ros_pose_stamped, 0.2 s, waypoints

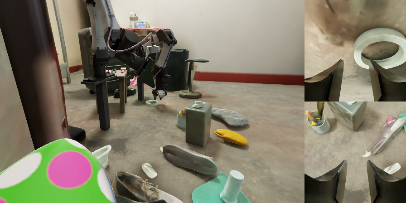R 321 -349 320, 78 32 -54, 38 -92 -1, 35. L 180 218 47, 2 -1 -100, -83 -56 -1, 43. Camera 545 -1024 490, -30 89 -34, 95 32 0
right_pose: {position: {x: 0.3210, y: -0.3493, z: 0.3199}, orientation: {x: -0.862, y: -0.169, z: -0.468, w: 0.096}}
right_gripper: {position: 0.0347}
left_pose: {position: {x: 0.1801, y: 0.2176, z: 0.0470}, orientation: {x: -0.883, y: 0.469, z: -0.010, w: 0.002}}
left_gripper: {position: 0.0435}

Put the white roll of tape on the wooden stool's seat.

right_pose: {position: {x: 0.3211, y: -0.3494, z: 0.3198}, orientation: {x: -0.862, y: -0.168, z: -0.468, w: 0.095}}
right_gripper: {position: 0.0345}
left_pose: {position: {x: 0.1685, y: 0.2229, z: 0.0404}, orientation: {x: -0.883, y: 0.469, z: 0.005, w: 0.001}}
left_gripper: {position: 0.0436}
